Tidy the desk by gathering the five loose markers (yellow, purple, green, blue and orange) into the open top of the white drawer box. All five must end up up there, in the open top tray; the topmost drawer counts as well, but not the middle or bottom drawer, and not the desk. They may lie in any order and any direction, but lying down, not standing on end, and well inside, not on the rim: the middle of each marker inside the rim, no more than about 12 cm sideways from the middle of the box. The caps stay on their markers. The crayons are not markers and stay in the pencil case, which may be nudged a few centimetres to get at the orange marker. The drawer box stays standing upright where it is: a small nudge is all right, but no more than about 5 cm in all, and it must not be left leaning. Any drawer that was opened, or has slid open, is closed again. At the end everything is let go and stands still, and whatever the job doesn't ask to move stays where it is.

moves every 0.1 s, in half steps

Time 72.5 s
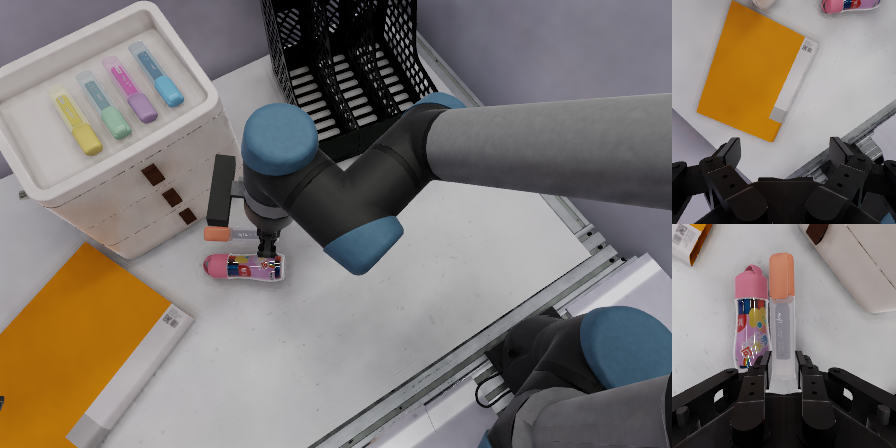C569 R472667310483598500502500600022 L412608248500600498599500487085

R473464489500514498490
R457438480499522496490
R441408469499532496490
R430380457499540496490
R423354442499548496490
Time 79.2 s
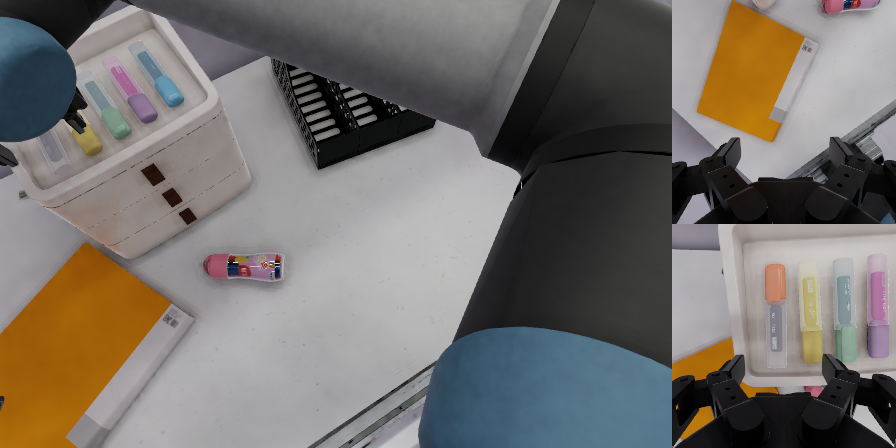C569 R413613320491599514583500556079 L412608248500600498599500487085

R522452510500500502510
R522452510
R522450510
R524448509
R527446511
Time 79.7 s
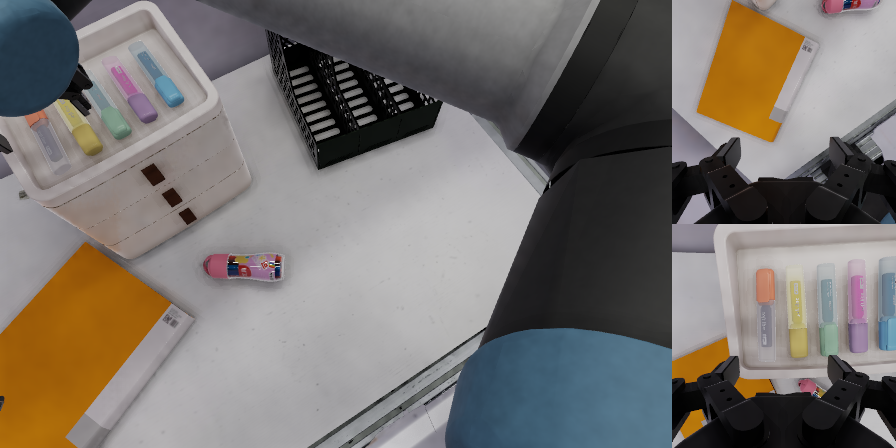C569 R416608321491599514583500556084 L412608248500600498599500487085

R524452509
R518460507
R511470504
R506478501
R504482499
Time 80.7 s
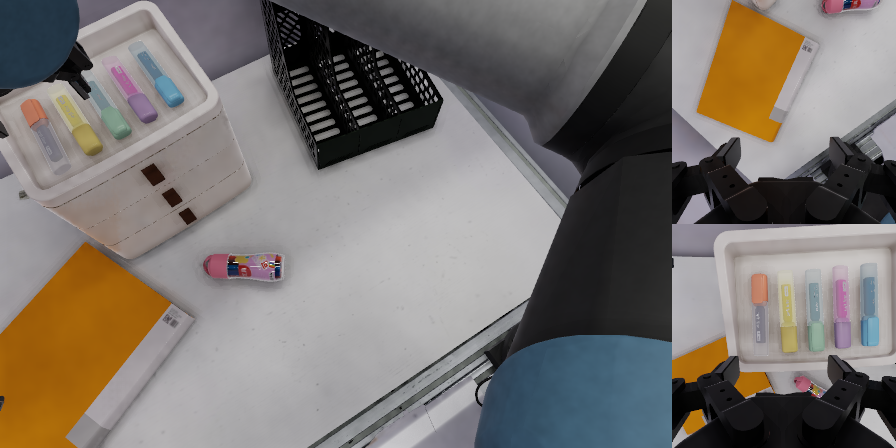C569 R419602322490598514583500556084 L412608248500600498599500487085

hold
hold
R500504500
R500504500
R500504500
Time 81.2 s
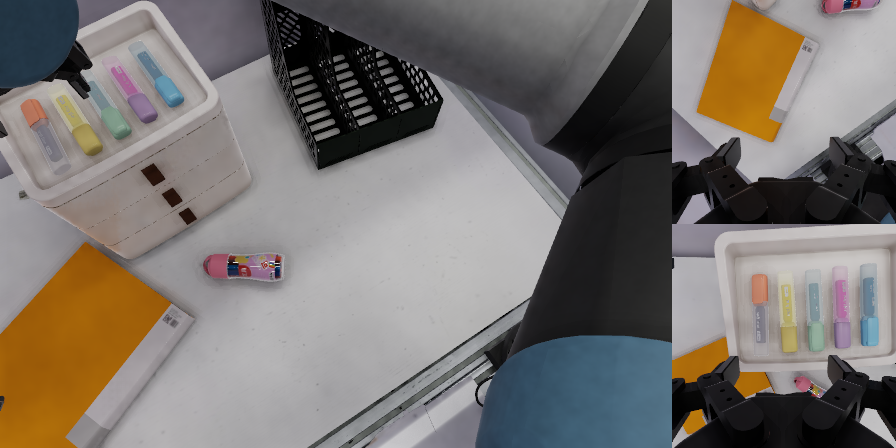C569 R419602322490598514583500556084 L412608248500600498599500487085

R500504500
R500504500
R500504500
hold
hold
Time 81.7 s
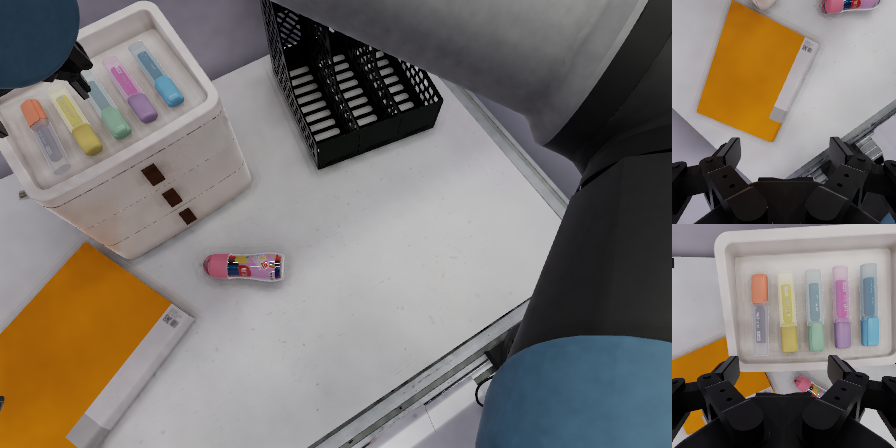C569 R419602322490598514583500556084 L412608248500600498599500487085

hold
hold
hold
hold
hold
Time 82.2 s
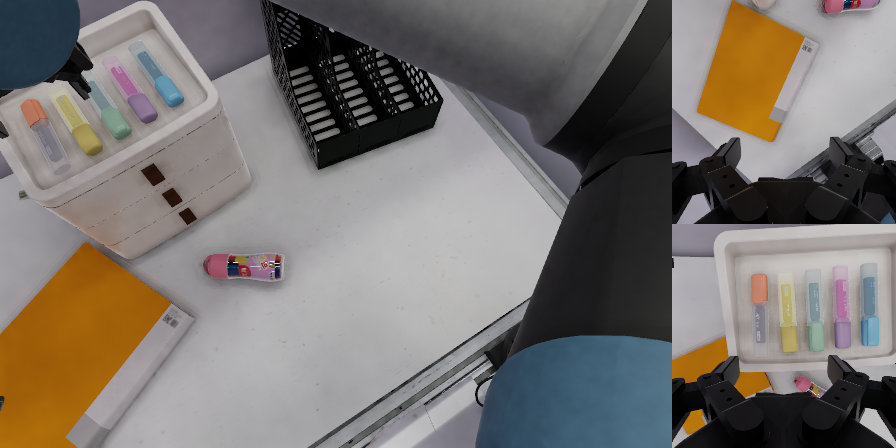C569 R419602322490598514583500556084 L412608248500600498599500487085

done
